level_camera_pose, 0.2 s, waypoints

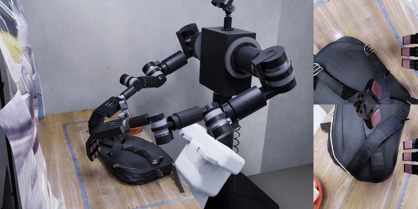R -225 780 1726, 28 46 -84, -81 59 5, 98, tips -33 87 166, 22 189 210, 18 216 186, 19 236 156. L -202 762 1500, -13 46 88, 68 -60 42, 99, tips -30 -94 161, 16 -200 201, 10 -224 176, 11 -243 145. Camera 915, 0 34 94, 100 0 0
R444695682528546416419559505098t500500500i500500500m500500500r500500500 L450691625487546588568440542099t500500500i500500500m500500500r500500500

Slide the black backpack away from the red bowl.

R433695684528546416419559505098t500501498i501501501m501501501r501501501 L450693624487547588568440542099t499501501m501500500
